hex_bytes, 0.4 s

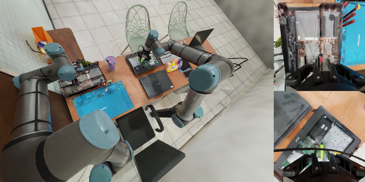R 234 770 584, 0 100 0, -94 0 35, 40. L -328 743 265, -1 98 -20, 45 -17 -88, 40. Camera 822, 21 94 28, 98 -22 0

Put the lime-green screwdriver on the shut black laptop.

7FF7FB82B80080080089E80B7FD8288028037F68AD
